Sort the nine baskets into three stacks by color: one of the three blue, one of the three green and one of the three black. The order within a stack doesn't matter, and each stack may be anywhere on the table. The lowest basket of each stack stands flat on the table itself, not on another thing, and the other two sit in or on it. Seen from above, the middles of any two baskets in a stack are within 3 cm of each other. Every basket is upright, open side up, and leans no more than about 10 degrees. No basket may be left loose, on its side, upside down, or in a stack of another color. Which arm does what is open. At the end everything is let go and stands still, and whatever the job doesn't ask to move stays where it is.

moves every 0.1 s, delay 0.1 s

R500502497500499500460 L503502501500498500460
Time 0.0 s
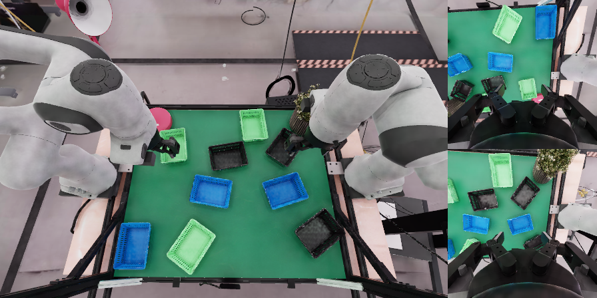C566 R559648313502600501600498500085e676562315 L451648313499600502400499507085e334561320

R501505494500499499460 L505504503500497500460
R503518480500495498460 L520513510500488498460
R505530466500491497464 L533523518500480497464
R508548447500486495473 L551536528500470497474
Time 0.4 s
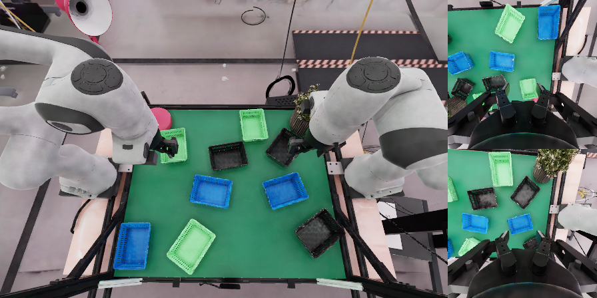C566 R559650311503600501600497503058e675562315 L453648314502600502400501502058e336561320

R510561434500483494483 L562547535500463497483
R511569427501482493492 L572553539501459498492
R512572426501481492500 L577556540501457498500
R511573426502481492500 L580557540502456499500
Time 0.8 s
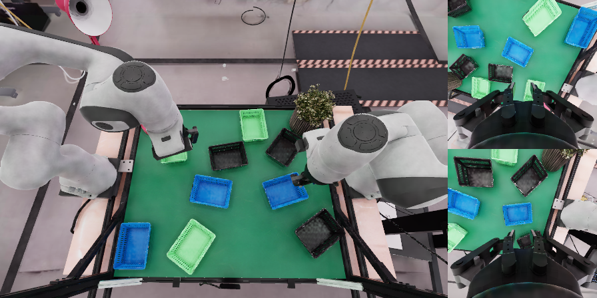C566 R562665292507600502598492520036e666559316 L469659323507600502406508467036e353556318

R510573425502482491500 L582557540503455498500
R509573425502482491500 L583557539504455498500
R508572423502483491500 L583558539504455498500
R506565429502485492500 L584558539504456498500
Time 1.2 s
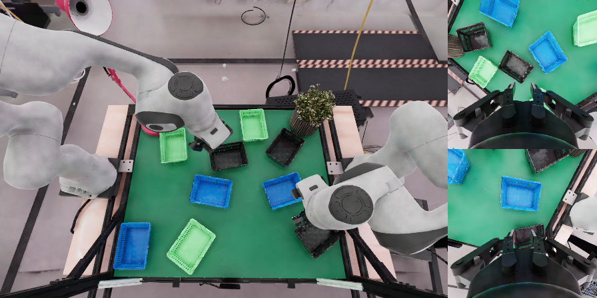C566 R566684271513599507591485540036e646555310 L491674335509599508430512429036e382555320

R504559436503487492500 L584558540505456498500
R500543455502491494500 L585558542506456498500
R497530470502494496500 L585558543506455499500
R495517484501498498500 L577553538506460500500
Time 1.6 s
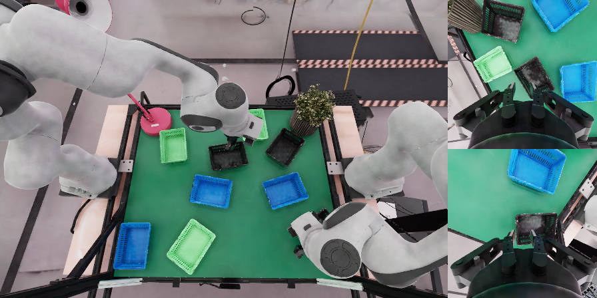C566 R569700254518598511583478552036e626557301 L512688346506599515468516407036e408565324

R495509492 L568548533506465501500
R496504496 L550535524506475501500
R497502498 L535524516504483502500
R498502499 L520513509503490502500
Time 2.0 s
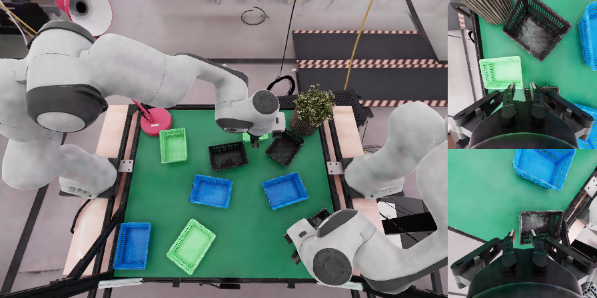C566 R568702251520597511582477553036e620558299 L530701354501598520500520402036e427579326

R499503499 L511505506502494502500
R499503499 L505502504502496501500
R500503499 L502501503501497501500
R500502499 L500502502
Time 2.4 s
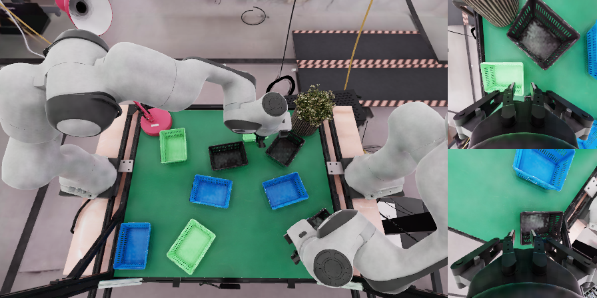C566 R568702251519597512582477552036e620558299 L534702355500598522505522402036e431583326

L499503502
L500504501
L500503500
L501502500
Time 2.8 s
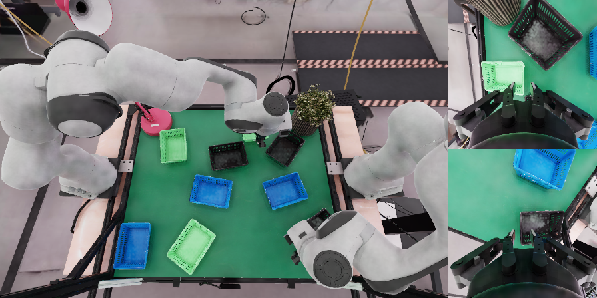C566 R568703251519597512582477552036e619558299 L533702356499597522506522403036e431583326

hold
hold
hold
hold
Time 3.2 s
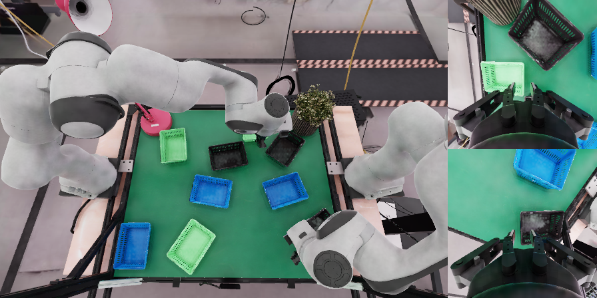C566 R568703251519597512582477552036e619558299 L534703356499597523506523403036e432584326

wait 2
L500504500
L500508500
L502517503
L504525505
L506531507
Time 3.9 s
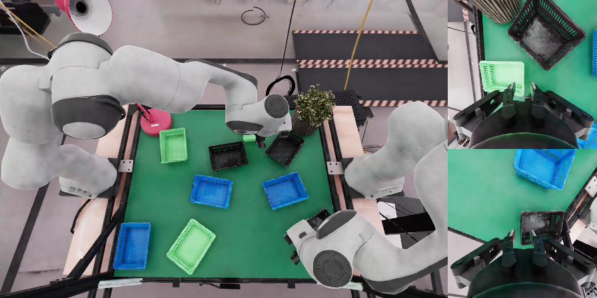C566 R568703251519597512582477552036e619558299 L533705356498597522507523403036e433585326

L507534508
L507530507
L507523506
R500503500 L507514504500501498464
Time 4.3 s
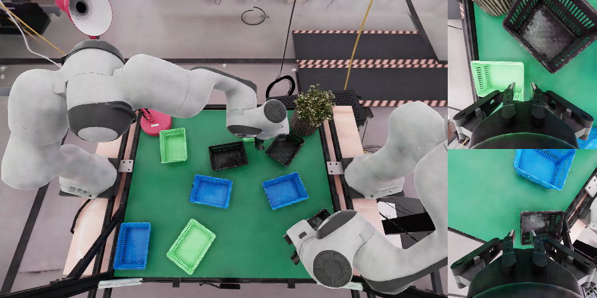C566 R568703251519597512582477552036e619558299 L533714358496597523506523403036e436590326

R500507499 L507506503500501498464
R500516499 L506502502500501497468
R501525499 L505501502500501497478
R503532500 L504501502500501498487
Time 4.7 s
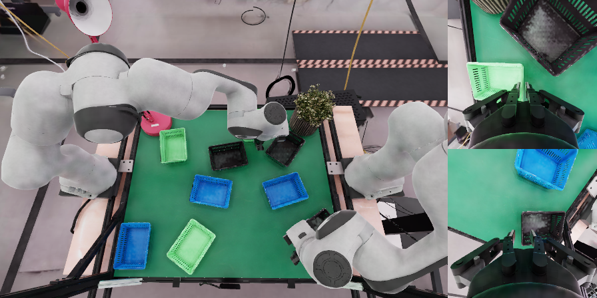C566 R567704251519597512582478553036e618559298 L534716358496597523506523403010e437592326

R505535502 L504501502500501498494
R505531503 L503498501499501498494
R504525504 L502495501499501498494
R502516504500500500464 L501476500
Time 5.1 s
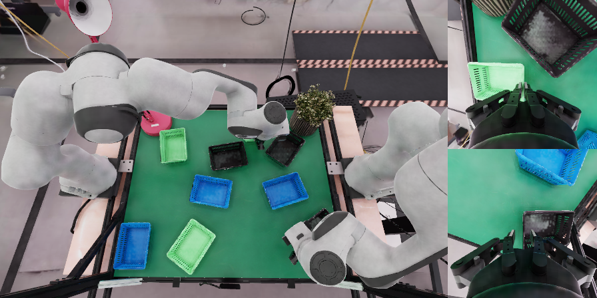C566 R569713251519597512582477553036e612562296 L535716359498597523507523403006e437591327

R500509504500500500464 L499458499
R499504504501501501468 L492435490499502500494
R499503504501501501478 L484417481499504501494
R499502504501501501487 L467420458499507502494
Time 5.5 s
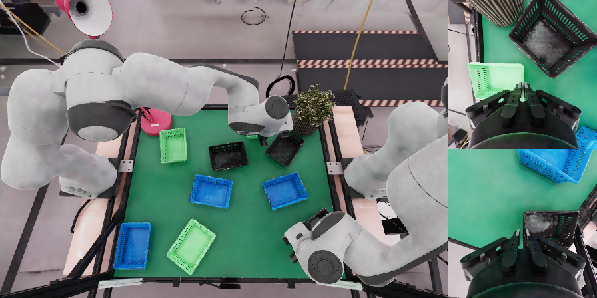C566 R569715251519597512581477553009e609563295 L537706359500597524507523403006e434587326

R499503504500501500494 L452431439499510503494
R494498504500501500494 L437456423499512504494
R490494505500500500494 L429476417500514504494
R481475506 L425490418501514503494
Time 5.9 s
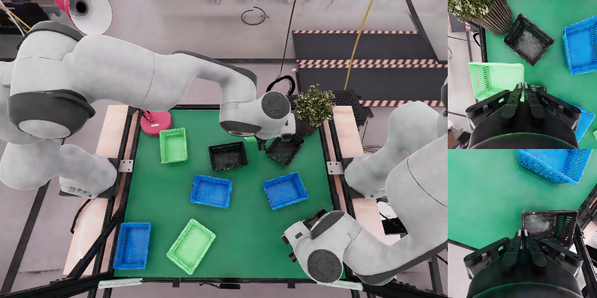C566 R568715251519597512582477552006e609563295 L531688343502598522499522402006e423574321

R473456506 L426495420501514502494
R472439516500497500494 L428496422501513500494
R475428524500496499495 L431494424501513500494
R486438545500494498495 L432493426501513499494
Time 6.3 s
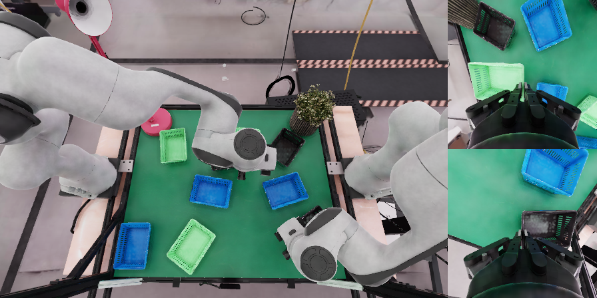C566 R560706254518598513582478552006e613561298 L513688317503598521485521404006e411565315

R494453561499492498495 L434492427501513499494
R501472577499490498495 L435492428501513498494
R505485586499489497495 L436493428502513498494
R507492591500488497495 L437493429502513498494
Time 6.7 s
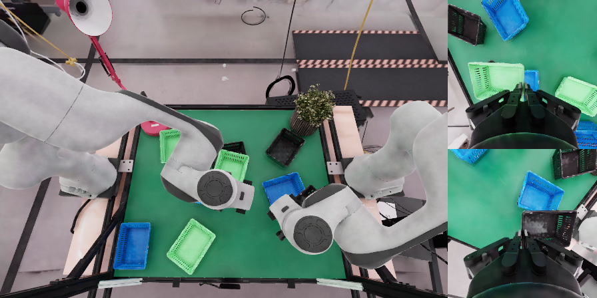C566 R555694271516598514579479558006e625556305 L497687292505598520472521406006e401560310

R505493591500488498495 L439494429502513498494
R502494589499487499495 L440495430502513498494
R500494587498487500495 L442495431502513498494
R499497586498487500495 L443503433502513498494
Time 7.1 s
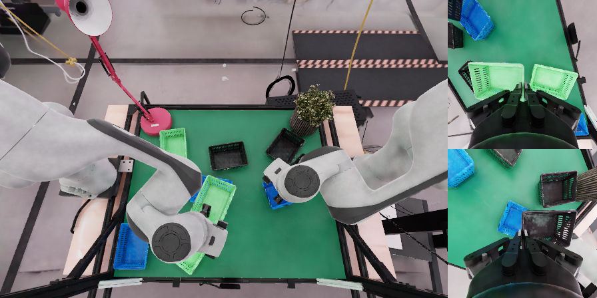C566 R555694300517597516572476565006e631555311 L480687267508598519460521411006e393558306

R499501585498487500495 L445511434502513499494
R499505575499488500495 L451521443502511499494
R499509565499489500495 L458531450502510499494
R499509542499491500495 L473530467501507499494
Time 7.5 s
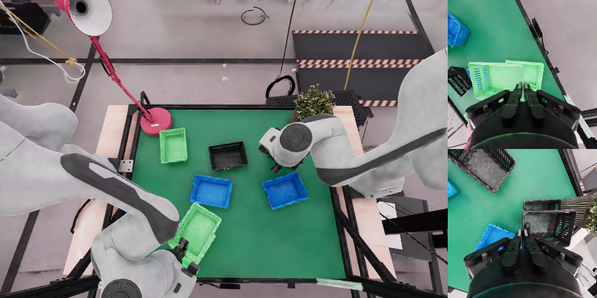C566 R554694326515597518565477572005e632555315 L464690245511598518449521417006e391558302

R499508525499493499495 L484526481501504499494
R499505510499495499495 L495515494
R499503503499496499495 L501506500
L502501501
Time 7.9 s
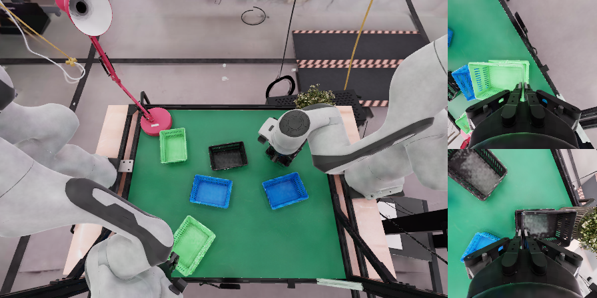C566 R554697334514597518562477575005e631555316 L458697238511598518445521419006e394560298

L503499502
L502499502
L501500502
hold
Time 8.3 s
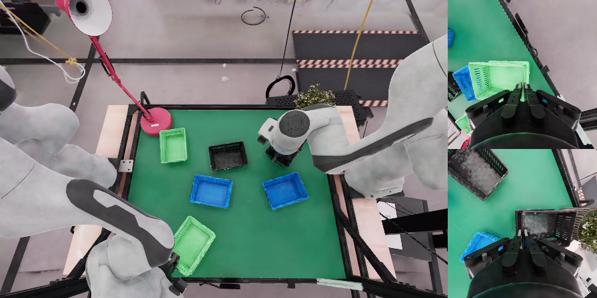C566 R554697334514597518561477576005e630555316 L458697238512598518445522419006e394561297

hold
hold
hold
hold
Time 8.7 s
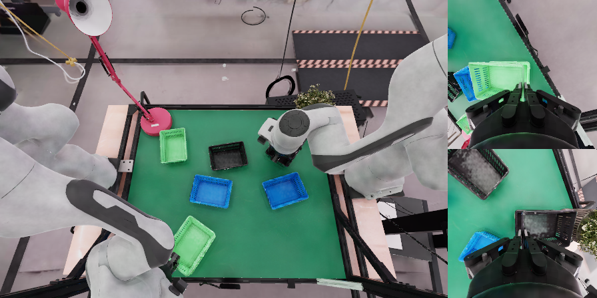C566 R554697335514597518559477577005e630555316 L458697238513597518445523420006e394561297

hold
hold
hold
hold
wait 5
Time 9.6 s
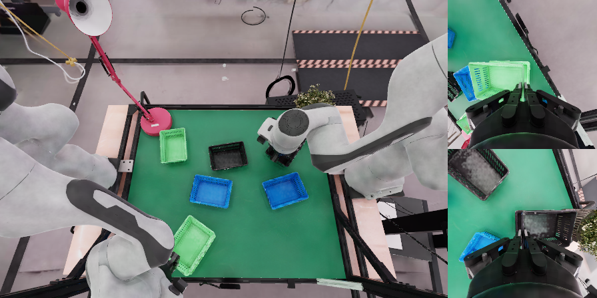C566 R554697335514597518560477577005e630555317 L458697238513597518445523420006e395561297

R499504498 L500503499
R499508497 L500507497
R497518497 L501517494
R495526496 L501525491
R496533497 L502531491
R497536498 L503534491
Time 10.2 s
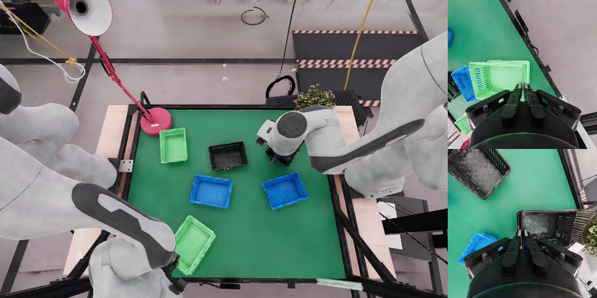C566 R553701334514598517559478578005e626556317 L458701238513597519445523420006e397562296

R498531500 L505529492
R498525502 L506524493
R497515502502500501530 L506514493499501500530
R497508503502500501530 L506507493500501499530
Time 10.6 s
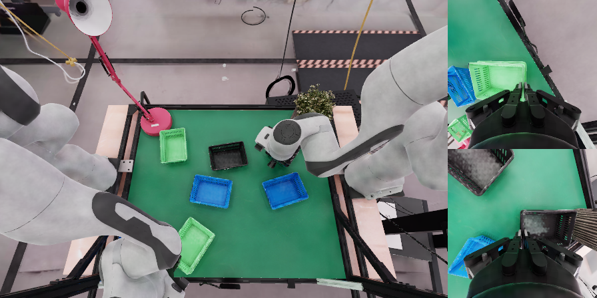C566 R553710333515598516559478578007e617558317 L457709238512597519445522420007e402565293

R497503503502501501527 L506503493500501499527
R498500502502501502519 L506501494500500499519
R497496501502501502510 L504497493500500499510
R497492499 L503494492
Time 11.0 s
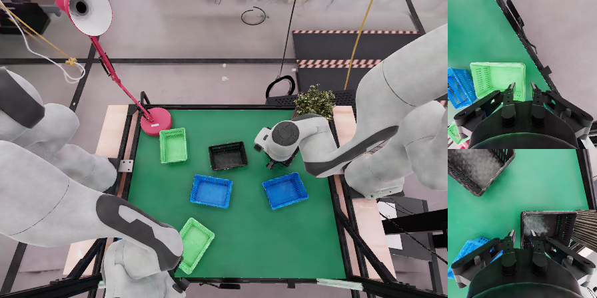C566 R553711333515598516558478578035e615558317 L457710237512597519444522420035e403566293

R496480497 L501483492
R496468496 L499472493
R489466499499496502500 L493470499498505502500
R483468502497492502500 L488471505497510503500
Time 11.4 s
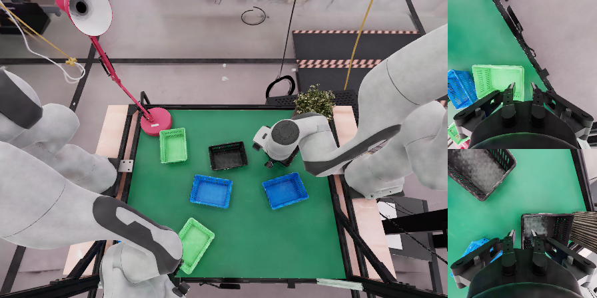C566 R550708334513598517559479578036e616558317 L458708234513598518444522420036e402565293

R465477511492482504500 L476478516493522507500
R450486521488475505500 L466486527490531510500
R439494529485470505500 L461491533489536513500
R448500527488476504500 L468493532491530510500
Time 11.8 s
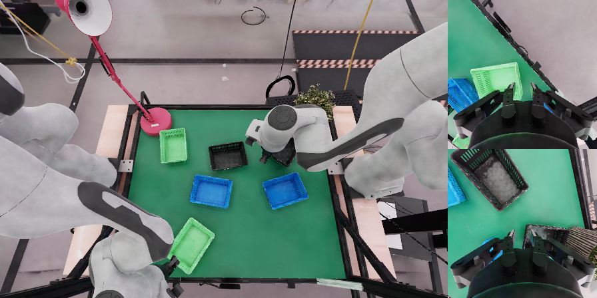C566 R539700336505599510545489588036e619557318 L453703235508599509427512432036e396561297

R444506527488474503500 L470493531492530509500
R457508517491480502500 L476492523493525507500
R445509519487474502500 L470494524493531510500
R434509522484469501500 L465496528493537513500
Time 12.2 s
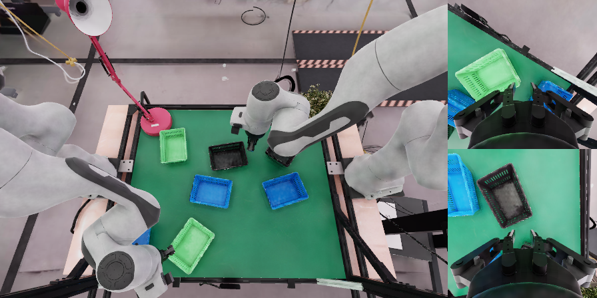C566 R525700345499600499524501597036e609561321 L444703243497600501411498455036e390558302

R430508523482468499500 L463498530494539515500
R430510524482469498500 L464499531495537515500
R447511515486478498500 L474498523497527511500
R462511505490484498500 L482496515497518507500
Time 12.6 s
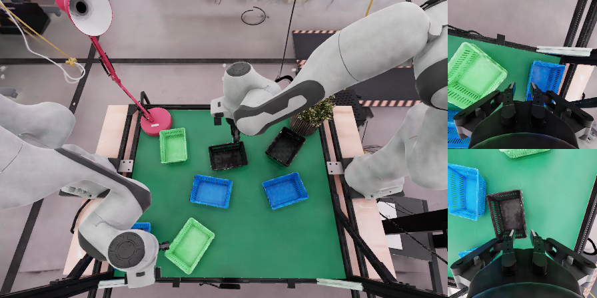C566 R508701354500599485495515599036e597568328 L435704251482598500402482489036e386557303

R478508496493491499500 L489495508498510504500
R488502491495494499500 L493494505498506502500
R494498490496497499500 L495494504498503501500
R497495491497498499500 L496494503
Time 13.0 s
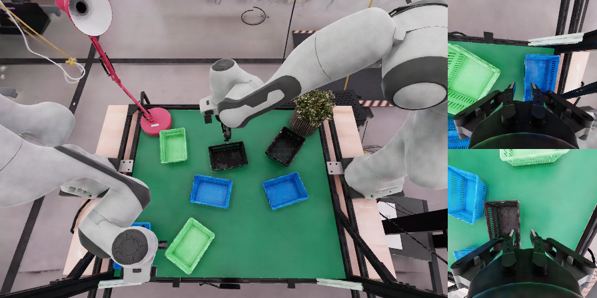C566 R501704357502598480486520597036e590574332 L432705253479598501402479499036e386557304

R499495491497498499500 L496494503
R500496492497498499500 L496494503
R500497493497499499500 L496495503
R500498496 L497496503
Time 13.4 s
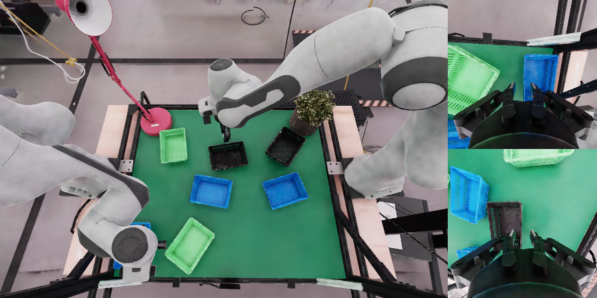C566 R500704355503598479485522597036e589575332 L432704253478598500402478501036e385556304

R500499498 L498498502
hold
hold
hold
